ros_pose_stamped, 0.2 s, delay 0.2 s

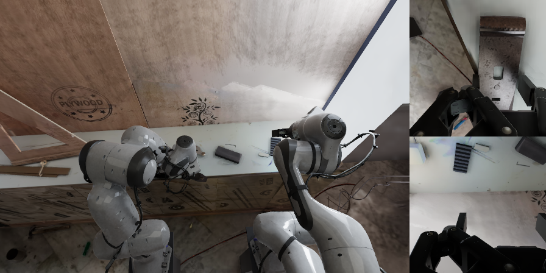R 351 -331 390, 49 2 -87, 2 100 3, 89. L 370 84 9, 0 0 -100, 91 -42 1, 56. Camera -154 20 1229, 52 -2 -85, -6 -100 -2
right_pose: {position: {x: 0.3505, y: -0.3308, z: 0.3901}, orientation: {x: 0.013, y: 0.968, z: 0.014, w: 0.252}}
right_gripper: {position: 0.0888}
left_pose: {position: {x: 0.3695, y: 0.0837, z: 0.0087}, orientation: {x: 0.841, y: 0.540, z: 0.001, w: 0.002}}
left_gripper: {position: 0.0555}

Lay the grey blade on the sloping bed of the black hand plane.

left_pose: {position: {x: 0.3664, y: 0.0845, z: 0.0100}, orientation: {x: 0.842, y: 0.539, z: 0.003, w: 0.001}}
left_gripper: {position: 0.0093}
